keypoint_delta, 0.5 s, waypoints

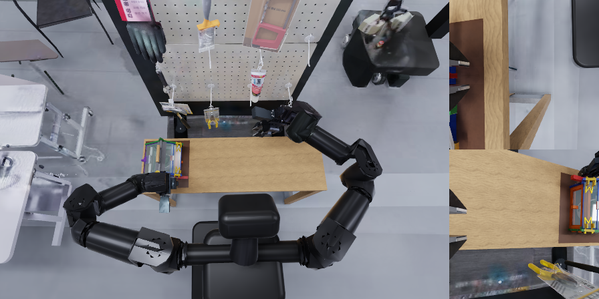R 149 1042 437, -50 87 -3, -6 0 100, 25. L -270 1242 228, -1 99 17, -100 0 -1, 21. Camera 1354, 0 95 32, 100 0 0

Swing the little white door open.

R500500500501501494500501503 L496480497498501501507500501
